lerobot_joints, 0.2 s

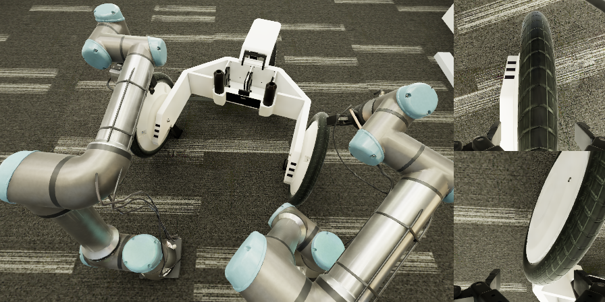R joints 46 -126 110 -94 -70 -42, 377 -365 431, 46 3 -89, -3 100 2, 88. L joints 83 -77 71 -83 -92 12, 592 365 374, -1 -3 -100, 33 94 -3, 88. Camera -104 37 1076, 50 -1 -86, -1 -100 1
{"right_j1.pos": 45.9, "right_j2.pos": -125.7, "right_j3.pos": 109.8, "right_j4.pos": -93.7, "right_j5.pos": -69.9, "right_j6.pos": -42.0, "right_grip.pos": 100, "left_j1.pos": 83.0, "left_j2.pos": -77.4, "left_j3.pos": 70.8, "left_j4.pos": -83.1, "left_j5.pos": -91.6, "left_j6.pos": 12.4, "left_grip.pos": 100}

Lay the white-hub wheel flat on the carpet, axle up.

{"right_j1.pos": 45.9, "right_j2.pos": -125.7, "right_j3.pos": 109.8, "right_j4.pos": -93.7, "right_j5.pos": -69.9, "right_j6.pos": -42.0, "right_grip.pos": 100, "left_j1.pos": 83.0, "left_j2.pos": -77.4, "left_j3.pos": 70.8, "left_j4.pos": -83.1, "left_j5.pos": -91.6, "left_j6.pos": 12.4, "left_grip.pos": 54}
